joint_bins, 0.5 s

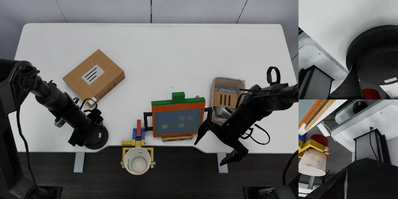R joints 9 111 -34 38 49 13, 141 -181 139, -43 41 -80, -63 -77 -6, 90. L joints -8 127 -40 -48 17 -17, 218 213 27, -15 -22 -96, 83 -56 -1, 65. Camera 10 -2 857, 39 2 -92, 1 -100 -1

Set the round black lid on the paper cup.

128 128 128 128 128 128 231 107 57 154 168 152 76 155
